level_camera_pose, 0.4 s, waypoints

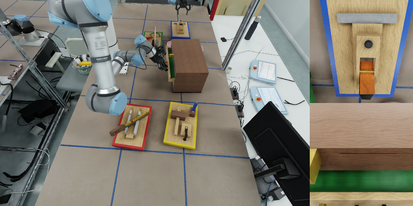R 99 859 933, 62 79 1, 2 0 -100, 37. L 291 812 1668, -2 90 -44, 100 0 -3, 87. Camera 1006, 1 82 57, 100 -1 0
R525715483562579501502500400037 L573703667498590456600500497087

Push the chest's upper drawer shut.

R530715483562579501502500400036 L573703667498590456600500497088
